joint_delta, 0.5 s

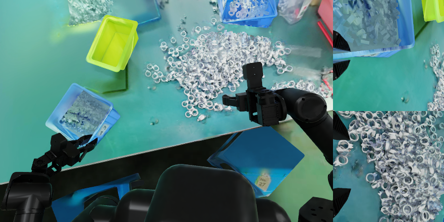R joints -31 -44 29 -122 -128 58 -81, 423 -138 124, 47 21 -86, 24 -97 -10, 77. L joints 68 37 54 -125 29 20 -48, 244 448 58, 57 -39 -72, -58 -81 -2, 14. Camera 129 3 909, 28 15 -95, 5 -99 -14

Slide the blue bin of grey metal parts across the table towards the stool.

R365640697564542361431487 L512548453476432407411486
